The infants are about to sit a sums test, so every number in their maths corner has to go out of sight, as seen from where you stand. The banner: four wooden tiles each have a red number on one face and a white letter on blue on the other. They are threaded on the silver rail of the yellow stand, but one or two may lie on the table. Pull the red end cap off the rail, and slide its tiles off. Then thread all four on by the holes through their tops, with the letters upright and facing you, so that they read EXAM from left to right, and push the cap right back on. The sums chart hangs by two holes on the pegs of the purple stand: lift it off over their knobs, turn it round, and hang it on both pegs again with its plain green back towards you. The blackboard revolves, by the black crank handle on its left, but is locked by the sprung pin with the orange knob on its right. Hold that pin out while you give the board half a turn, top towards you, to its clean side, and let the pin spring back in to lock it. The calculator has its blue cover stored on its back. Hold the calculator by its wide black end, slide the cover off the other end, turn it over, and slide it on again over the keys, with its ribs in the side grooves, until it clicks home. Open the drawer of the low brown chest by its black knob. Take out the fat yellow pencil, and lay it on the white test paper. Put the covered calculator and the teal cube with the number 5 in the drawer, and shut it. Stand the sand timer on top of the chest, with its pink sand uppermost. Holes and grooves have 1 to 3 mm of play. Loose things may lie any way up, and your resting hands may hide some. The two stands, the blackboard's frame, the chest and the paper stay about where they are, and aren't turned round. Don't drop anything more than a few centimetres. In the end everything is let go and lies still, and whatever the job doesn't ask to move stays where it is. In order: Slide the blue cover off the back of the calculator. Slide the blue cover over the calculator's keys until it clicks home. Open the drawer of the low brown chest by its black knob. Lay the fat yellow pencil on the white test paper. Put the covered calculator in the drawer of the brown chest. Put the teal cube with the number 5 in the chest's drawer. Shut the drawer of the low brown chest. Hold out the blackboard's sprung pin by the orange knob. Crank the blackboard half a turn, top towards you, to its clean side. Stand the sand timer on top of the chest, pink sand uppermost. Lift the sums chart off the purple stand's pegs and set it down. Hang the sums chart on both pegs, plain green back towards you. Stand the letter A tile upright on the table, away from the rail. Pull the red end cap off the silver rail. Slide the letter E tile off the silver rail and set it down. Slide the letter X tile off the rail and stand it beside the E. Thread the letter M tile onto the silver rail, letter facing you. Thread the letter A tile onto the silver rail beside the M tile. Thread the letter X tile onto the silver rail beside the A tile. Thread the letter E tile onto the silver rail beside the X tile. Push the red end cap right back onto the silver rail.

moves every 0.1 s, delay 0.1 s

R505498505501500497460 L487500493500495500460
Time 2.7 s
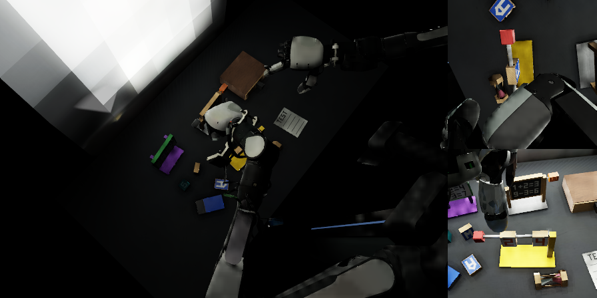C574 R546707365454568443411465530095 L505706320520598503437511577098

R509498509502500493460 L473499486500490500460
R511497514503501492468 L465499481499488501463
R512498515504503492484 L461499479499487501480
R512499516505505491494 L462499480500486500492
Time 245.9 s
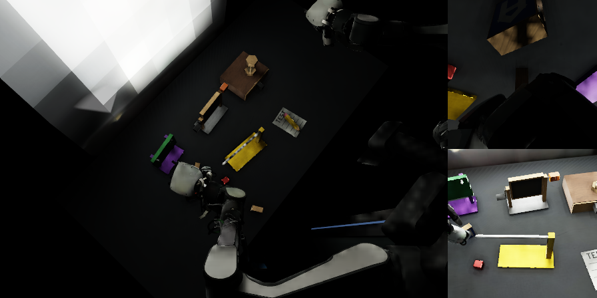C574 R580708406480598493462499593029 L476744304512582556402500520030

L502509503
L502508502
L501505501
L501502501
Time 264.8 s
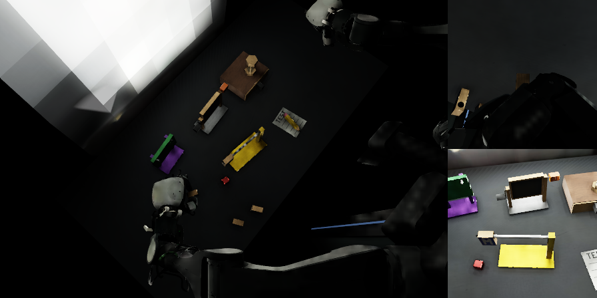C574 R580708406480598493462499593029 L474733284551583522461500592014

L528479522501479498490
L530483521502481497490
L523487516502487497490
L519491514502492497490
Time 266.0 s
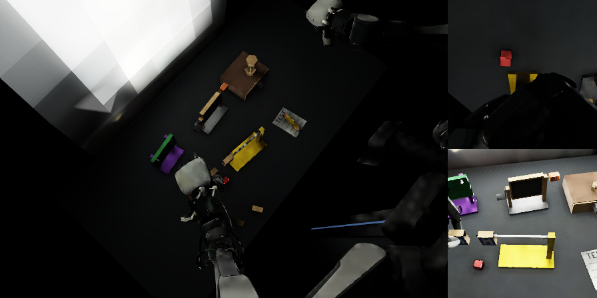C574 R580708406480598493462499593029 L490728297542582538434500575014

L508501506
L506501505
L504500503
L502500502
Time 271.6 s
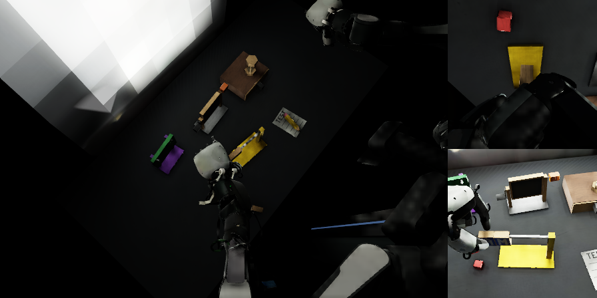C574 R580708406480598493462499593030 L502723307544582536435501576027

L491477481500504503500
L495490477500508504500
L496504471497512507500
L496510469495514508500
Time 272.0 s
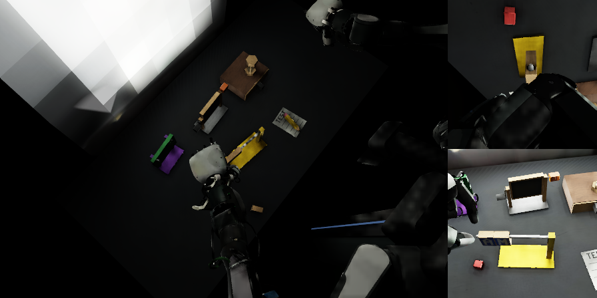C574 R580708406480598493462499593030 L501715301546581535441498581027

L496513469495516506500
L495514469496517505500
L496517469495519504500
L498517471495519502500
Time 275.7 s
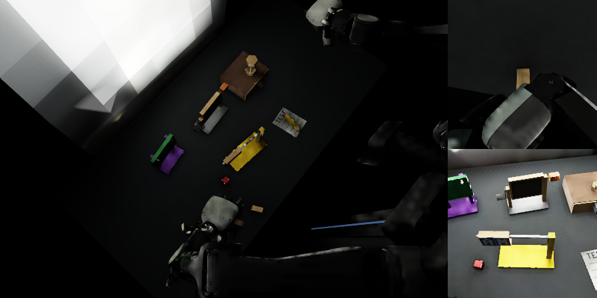C574 R580708406480598493462499593030 L508745261556581484528499596029

L501507500
L501505500
L500502500
hold
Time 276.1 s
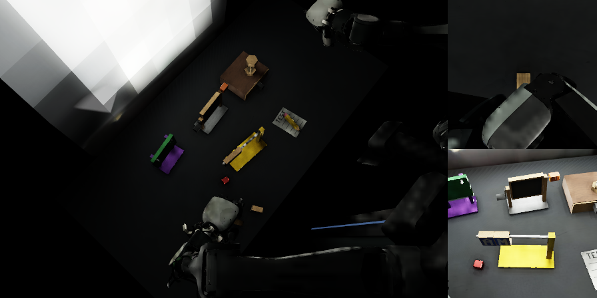C574 R580708406480598493462499593030 L509747261556581484528500596029

hold
hold
L499500500500500500468
L499500500500500500468
L500501500500500500483
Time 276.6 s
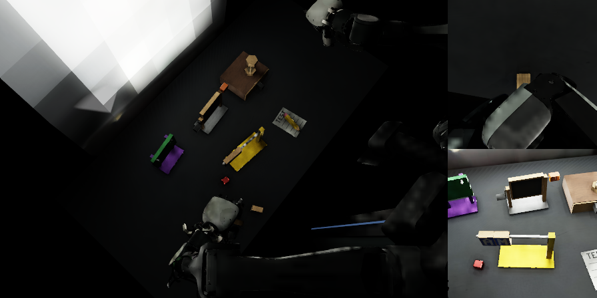C574 R580708406480598493462499593030 L508747261556581484528500596017

L501500500500500500490
L501500500500500500490
L500500500500500500490
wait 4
L500486500
L500472500
L495463507499494501490
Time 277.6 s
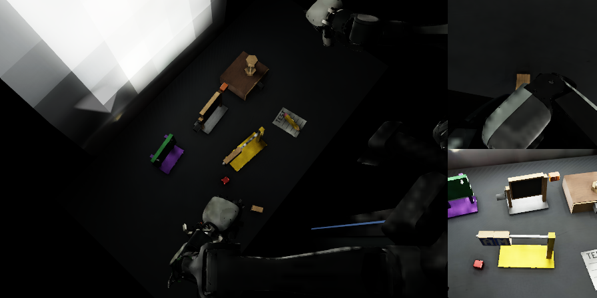C574 R580708406480598493462499593030 L509745260556581484528500596014

L489462514499489502490
L485471520499484503490
L482481523499482503490
L483488524499481502490
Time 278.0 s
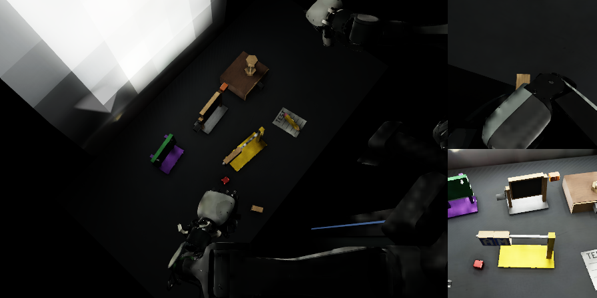C574 R580708406480598493462499593030 L504733267556582494508502600014

L484491524500481502490
L485492524500480501490
L484492524500480501490
L484492523501480501490
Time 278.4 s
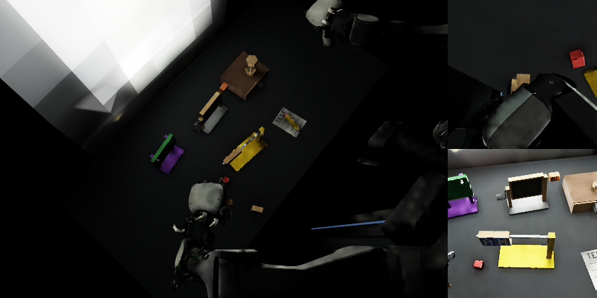C574 R580708406480598493462499593030 L498731276555583508481503598014

L485492523502481500490
L486492522502481499490
L486492523502480499490
L486492523502480499490
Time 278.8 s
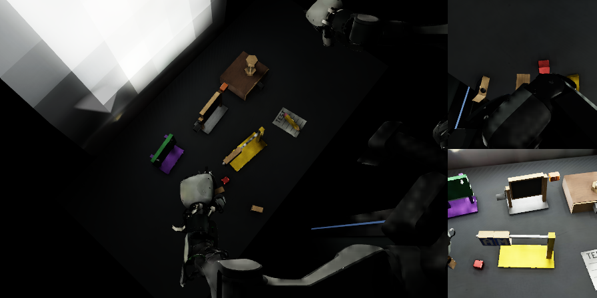C574 R580708406480598493462499593030 L492729284551583522458502591014

L488492523503481499490
L494494516503488498490
L501496515502492497490
L502499515501493499490
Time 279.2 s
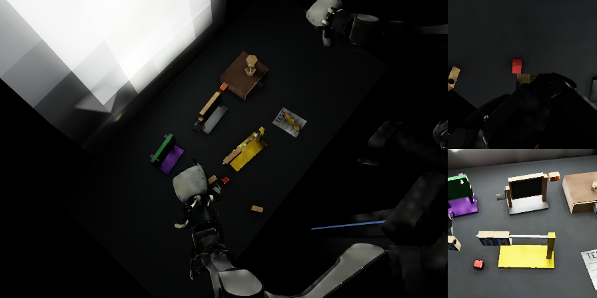C574 R580708406480598493462499593030 L488727291545583533440500580014

L503499517502493498490
L507500514502496497490
L509501510
L509501507
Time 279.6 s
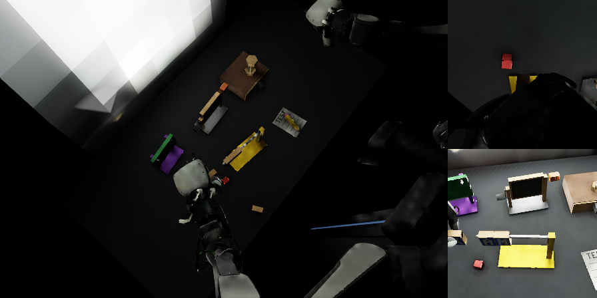C574 R580708406480598493462499593030 L488727295543582537434500575014

L508501506
L507500506
L507501507
L505500505
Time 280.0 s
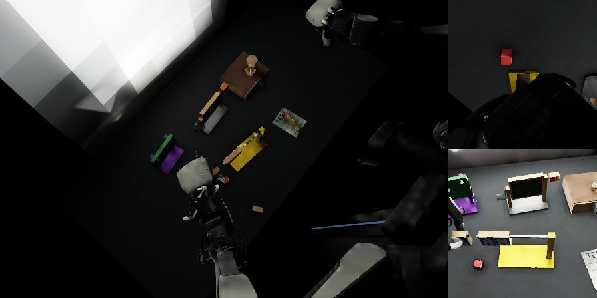C574 R580708406480598493462499593030 L491728298543582537434500575014

L503500503
hold
hold
hold
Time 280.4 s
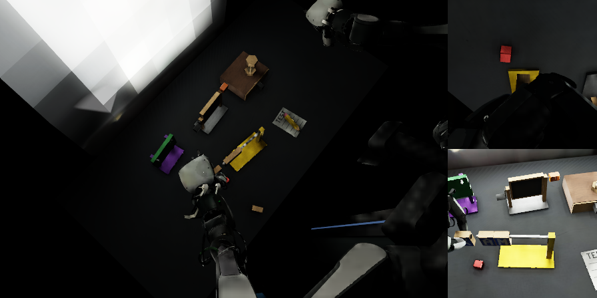C574 R580708406480598493462499593030 L492728298543582538434500575014

L502499502
L504499504
L507499506
L508500506
L507500505
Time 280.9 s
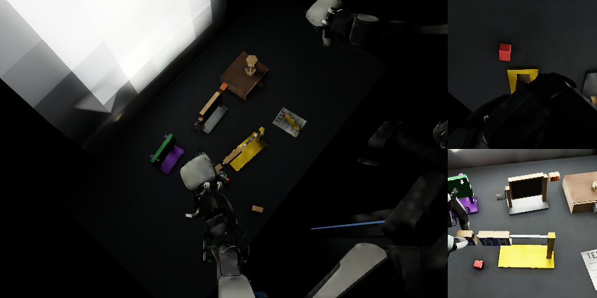C574 R580708406480598493462499593030 L493728299543582538434500575014

L506500505
L506500505
L506499505
L504500503
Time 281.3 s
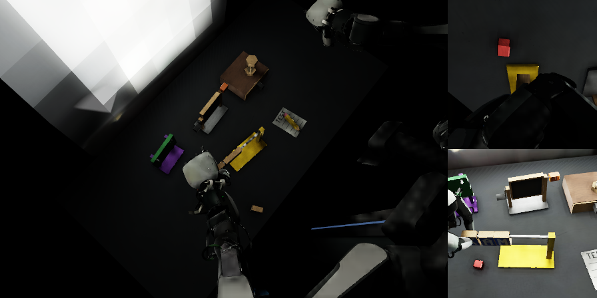C574 R580708406480598493462499593030 L495728301543582538434500575014

L502500501
hold
hold
L505500505
L509500508
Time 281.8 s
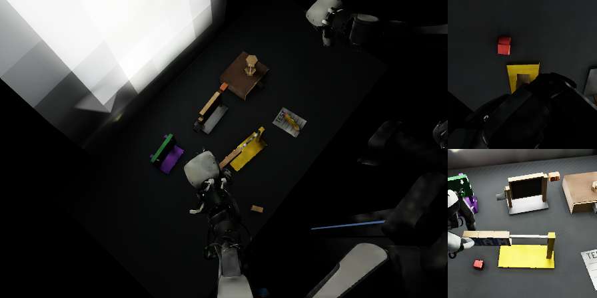C574 R580708406480598493462499593030 L495728302543582538434500575014

L513499510
L510499507
L508499506
L507500505
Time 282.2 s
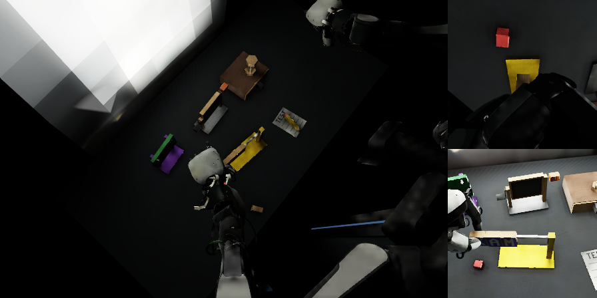C574 R580708406480598493462499593030 L498728304543582538434500575014

L508500506501499499490
L508500506
L508500506
L507499505
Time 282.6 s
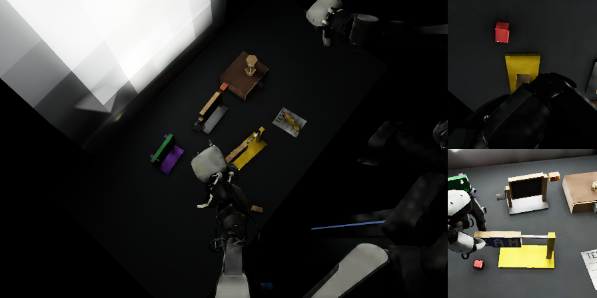C574 R580708406480598493462499593030 L500728306543582538434500575014

L505499503
L503500502
hold
hold
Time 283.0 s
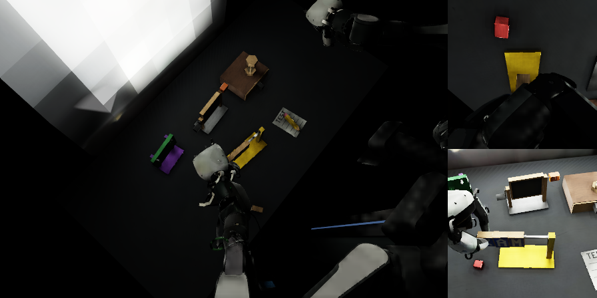C574 R580708406480598493462499593030 L501728307543582538434500575014

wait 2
L501500500500500500524
L500500500500500500524
L501500500500500500517
L500500500500500501511
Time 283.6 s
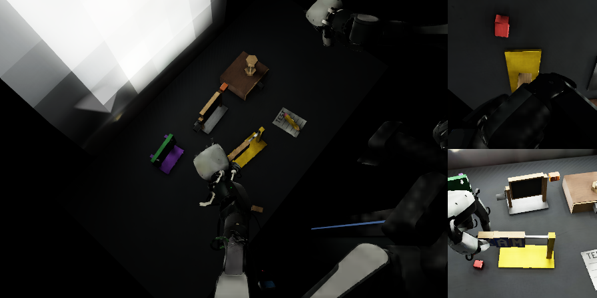C574 R580708406480598493462499593030 L502728307543582538434500575021

L499500500500500500508
L499500500500500500506
L498500500499500501505
L499499500500500500505
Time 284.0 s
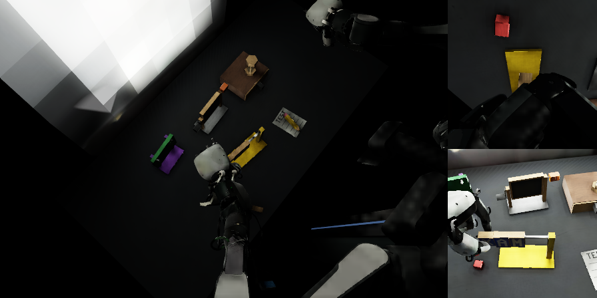C574 R580708406480598493462499593030 L502728307543582538434500575026

L500499500500500499505
L500501499500500501505
hold
hold
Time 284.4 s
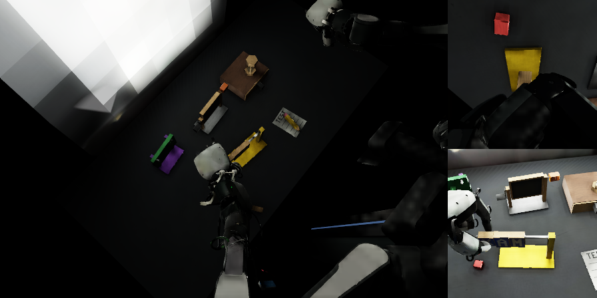C574 R580708406480598493462499593030 L502728307543582539434500575027

hold
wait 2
L497486497
L495472495
L494463491501501500500
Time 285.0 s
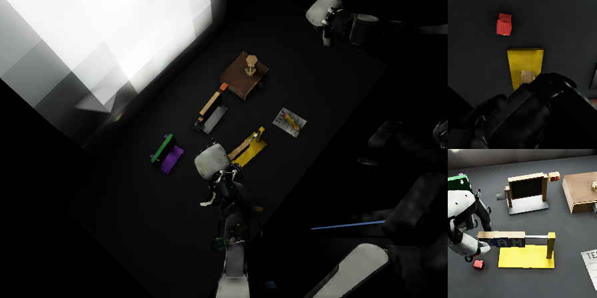C574 R580708406480598493462499593030 L503725306544582536435501576027

L493461488501502501500
L501477481500508504500
L510491478501512504500
L514507472497517507500
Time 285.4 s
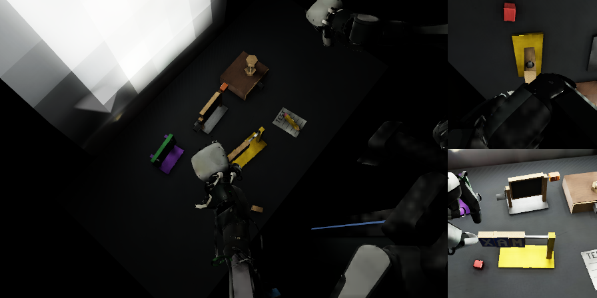C574 R580708406480598493462499593030 L503714302546581537440498580027

L516514471496519507500
L514517473496520505500
L513518474496520503500
L510520475497520502500
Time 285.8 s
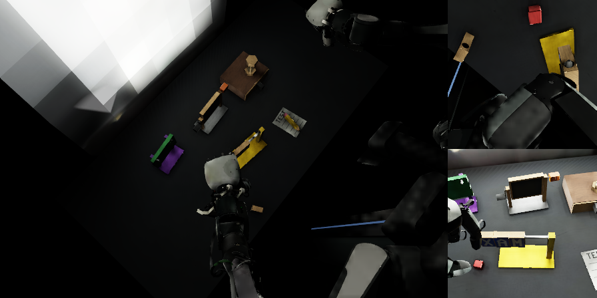C574 R580708406480598493462499593030 L510719293550584522463498593027

L511520476498520500500
L512521476498520499500
L512520476498520499500
L511518478499518498500
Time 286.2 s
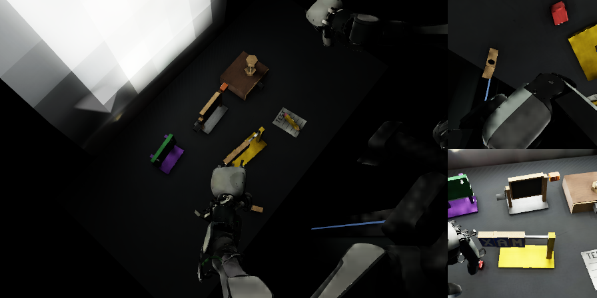C574 R580708406480598493462499593030 L515725284553584506489500599027

L510516481499516498500
L508513484499513498500
L505508491500507499500
L504506493501505499500
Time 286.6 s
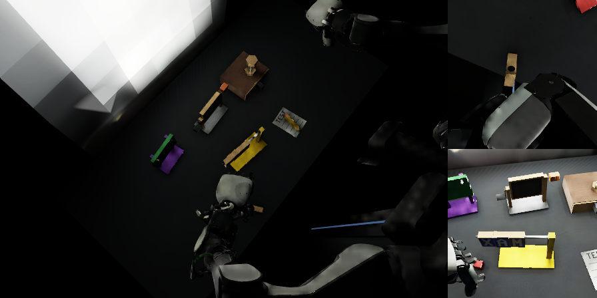C574 R580708406480598493462499593030 L518731277555583494509502600027

L505506493500506498500
L504506493500506498500
L503505494500505499500
L504505494500505499500
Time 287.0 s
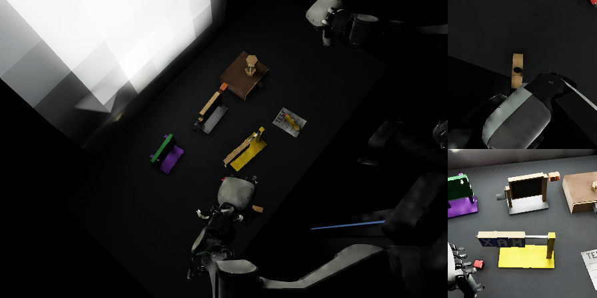C574 R580708406480598493462499593030 L519733274555583490516501599027

L504505494500505499500
L504505494501505498500
L503503496501503499500
L501502498
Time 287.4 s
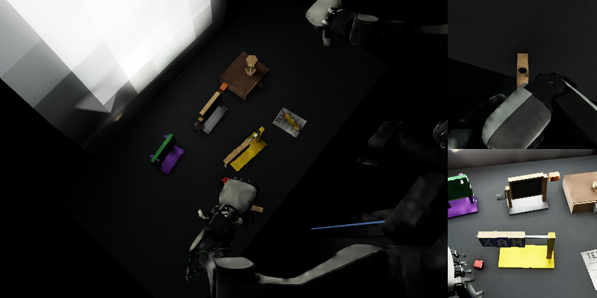C574 R580708406480598493462499593030 L521734272556582487522500598027

hold
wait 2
L501505500500501500506
L502511500500503500506
L503512500500503499505
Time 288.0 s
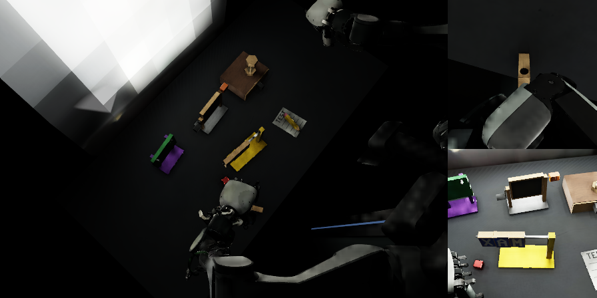C574 R580708406480598493462499593030 L521736271556582486524500597028

L503509500500502499505
L503510500500501500505
L503513500500500500505
L504515500
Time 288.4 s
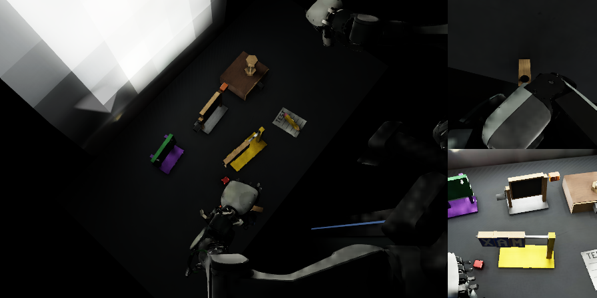C574 R580708406480598493462499593030 L522739271556582485526499597028

L504514499
L504511499
L503509499
L502508499
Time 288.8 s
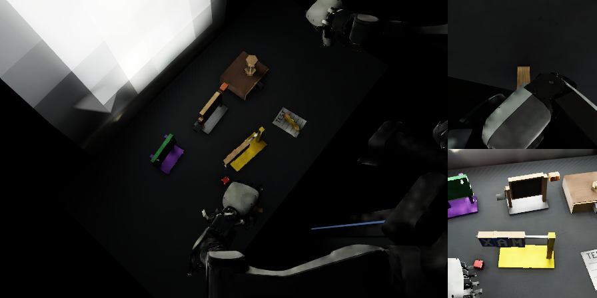C574 R580708406480598493462499593030 L523744271556581486526499597029

L502509499
L502509500
L502507500
L502504500
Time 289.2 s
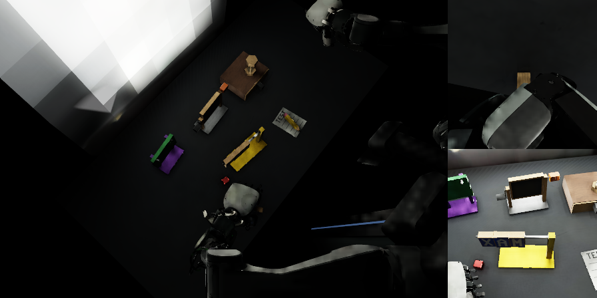C574 R580708406480598493462499593030 L524747271556581486526499597029

hold
hold
hold
L500500500499500500468
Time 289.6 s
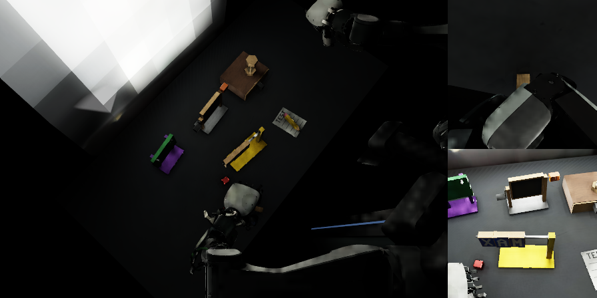C574 R580708406480598493462499593030 L524747271556581485526499597029

L500500500500500500468
L499500500500500500483
L500500500500500500490
L500500500500500500490
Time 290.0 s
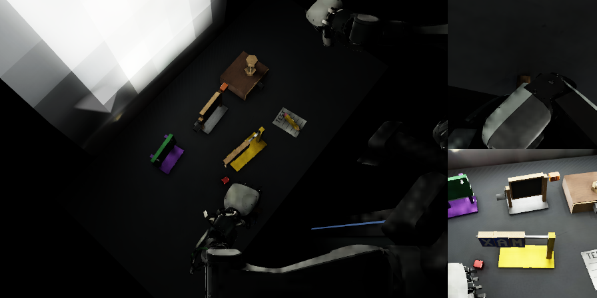C574 R580708406480598493462499593030 L524748271556582485526500597014

L500500500500500500490
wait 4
L500486500
L501471500
L492463504500495501490
L483463509500489502490
L475472514499484503490
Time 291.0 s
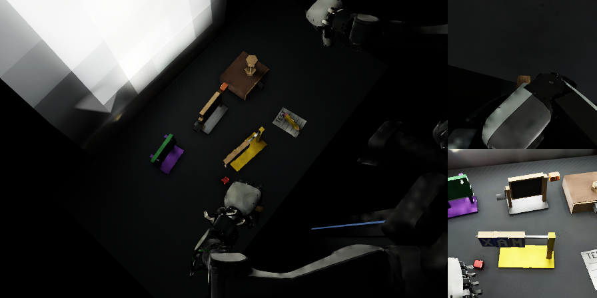C574 R580708406480598493462499593030 L524738272557581487522500598014

L471482516498482503490
L471488516499481503490
L472491516500480502490
L474492515500480501490
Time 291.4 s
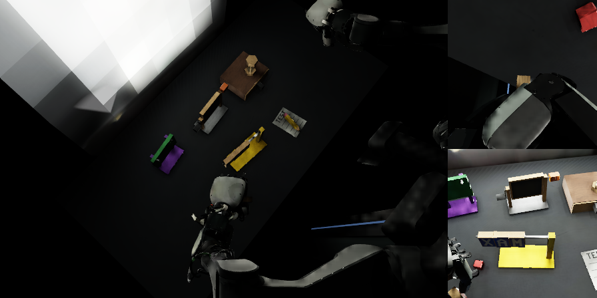C574 R580708406480598493462499593030 L513732278557582500497503600014

L473493515499481501490
L474493515500481501490
L473493515501480501490
L474493515501480500490
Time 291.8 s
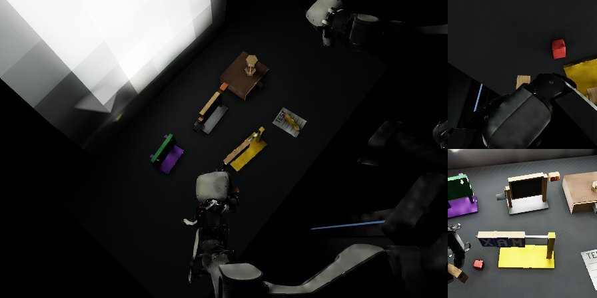C574 R580708406480598493462499593030 L503730284554583514470503595014

L474494515501481500490
L475493515502481499490
L478494514503482499490
L486496510502488499490
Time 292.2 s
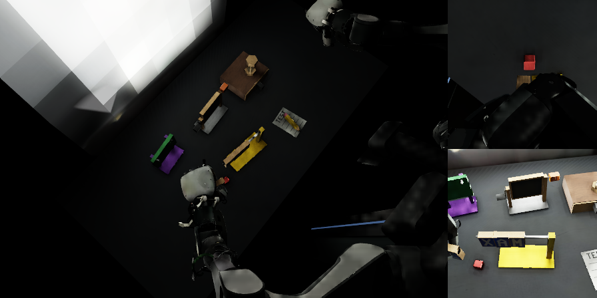C574 R580708406480598493462499593030 L491728290546583531443501582014

L494498512501491498490
L497500514501492499490
L500500514502492498490
L505500511502496498490
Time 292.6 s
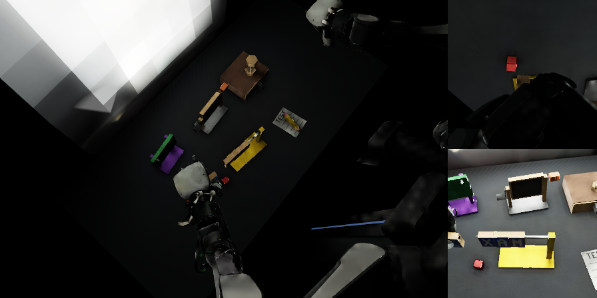C574 R580708406480598493462499593030 L488727293542583536435500576014

L508501508
L508502506
L507502506
L507501506
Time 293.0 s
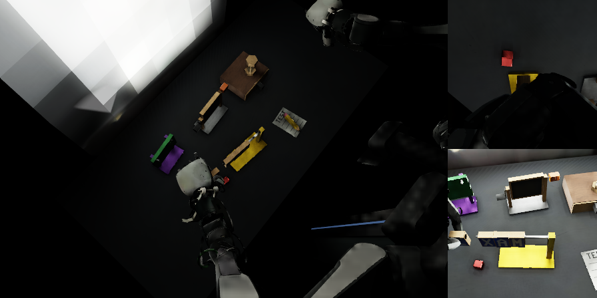C574 R580708406480598493462499593030 L490728296542582538433500575014

L507501506
L505500504
L503500502
hold
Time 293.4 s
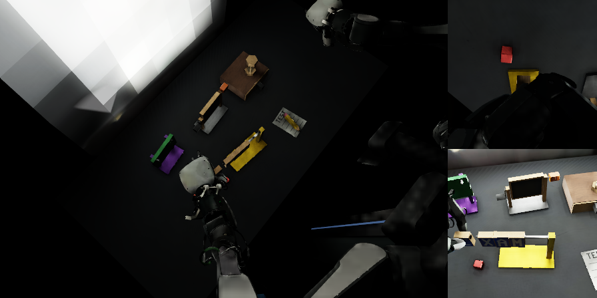C574 R580708406480598493462499593030 L492728298543582538433500575014

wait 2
L503500503
L505500505
L507500506
L507500506
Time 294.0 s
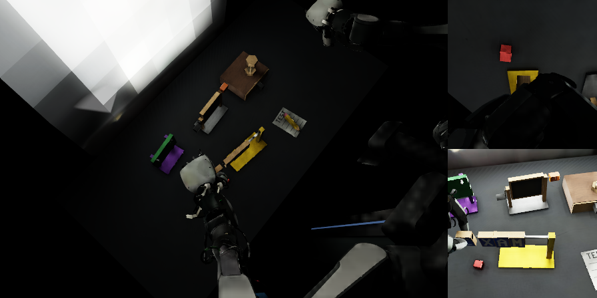C574 R580708406480598493462499593030 L493728299542582538433500575014

L507500506
L507499506
L506499505
L503500503
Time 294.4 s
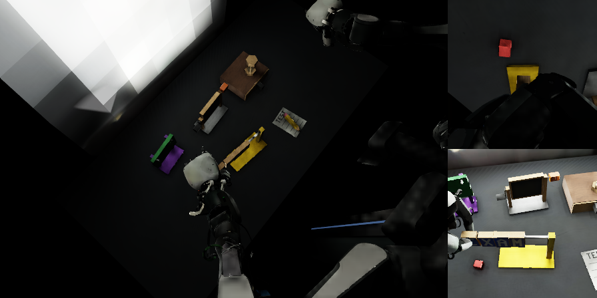C574 R580708406480598493462499593030 L495728301542583538433500575014

L502500501
hold
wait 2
L506500505
L511500510
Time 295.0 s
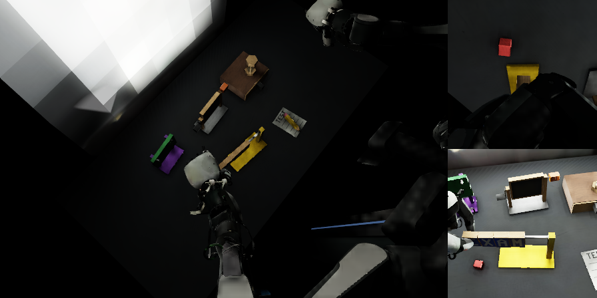C574 R580708406480598493462499593030 L495728301542583538433500574014

L515499513
L515499512
L511499510
L507500506
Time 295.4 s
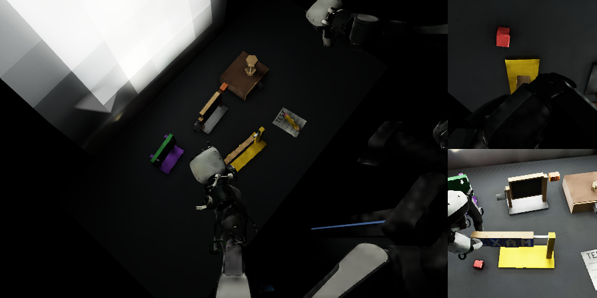C574 R580708406480598493462499593030 L500728305542583538433500575014

L506500505
L505500505
L507500506
L508500507
